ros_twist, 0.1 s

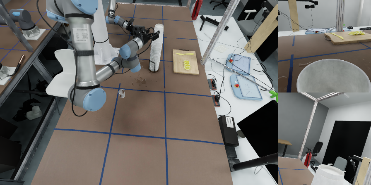R 457 -183 431, 58 81 0, 78 -56 27, 87. L 339 319 67, 89 -27 -38, -29 -96 0, 82. Camera 409 -1123 1010, -3 57 -82, 100 7 2

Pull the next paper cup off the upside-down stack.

right_twist: {linear: {x: 0.006, y: 0.001, z: -0.002}, angular: {x: 0.12, y: 0.16, z: 0.00}}
right_gripper: {position: 0.088}
left_twist: {linear: {x: 0.000, y: 0.000, z: -0.003}, angular: {x: 0.00, y: 0.00, z: 0.00}}
left_gripper: {position: 0.087}
